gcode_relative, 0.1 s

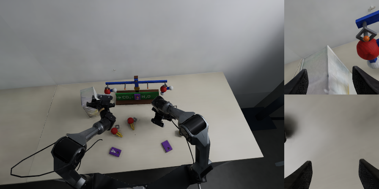R 328 -194 74, 3 -30 -95, 60 77 -22, 63. L 442 218 211, 89 37 -28, 18 -83 -52, 59. Camera -87 -25 983, 56 -3 -83, -9 -100 -3

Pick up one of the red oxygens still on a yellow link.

T1 G91 G1 X3.0 Y10.3 Z1.1 A-0.5 B-1.0 C2.2 S63.8
T2 G91 G1 X5.0 Y8.1 Z0.3 A0.0 B0.0 C0.0 S60.2
